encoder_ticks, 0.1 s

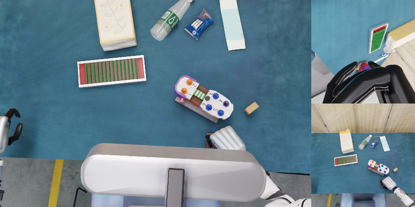R joints 28 -80 -7 -99 -79 57 -26, 263 -195 27, -29 50 -82, 87 50 0, 13, tips -20 105 107, -41 117 136, -43 79 92, -54 79 74, -68 84 61. L joints -11 -69 8 -91 79 95 7, 320 420 187, 42 -61 -67, 88 9 47, 17, tips 28 97 114, 53 115 133, 49 78 87, 63 78 74, 72 83 55. Camera 209 1 1117, 19 1 -98, 3 -100 0
2364,1137,1970,924,1145,2694,1753,13,-20,105,107,-41,117,136,-43,79,92,-54,79,74,-68,84,61,1921,1261,2145,1018,2944,3128,2132,17,28,97,114,53,115,133,49,78,87,63,78,74,72,83,55

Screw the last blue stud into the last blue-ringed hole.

2368,1162,1971,902,1146,2695,1750,0,-20,105,107,-41,117,136,-43,79,92,-54,79,74,-68,84,61,1921,1261,2145,1018,2944,3128,2132,18,28,98,114,53,114,133,49,78,87,63,78,74,72,83,55
